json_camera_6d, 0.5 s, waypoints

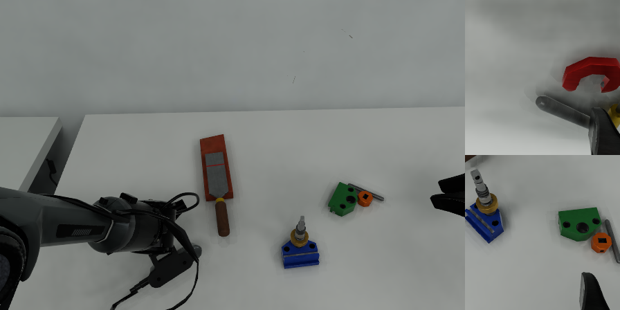R 301 55 497, -56 9 82, 63 -59 50, 27. L -163 134 652, -29 21 93, -82 45 -35, 15. Camera 580, -5 -67 -74
{"right": {"position": [0.301, 0.055, 0.497], "rotation": [-0.532, -0.800, -0.278, 0.633, -0.593, 0.497], "gripper": 0.027}, "left": {"position": [-0.163, 0.134, 0.652], "rotation": [0.490, 0.871, -0.040, -0.822, 0.447, -0.354], "gripper": 0.015}}

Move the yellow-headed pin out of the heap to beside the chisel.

{"right": {"position": [0.301, 0.054, 0.497], "rotation": [-0.533, -0.799, -0.280, 0.632, -0.595, 0.497], "gripper": 0.026}, "left": {"position": [-0.163, 0.134, 0.652], "rotation": [0.489, 0.871, -0.039, -0.822, 0.445, -0.354], "gripper": 0.000}}
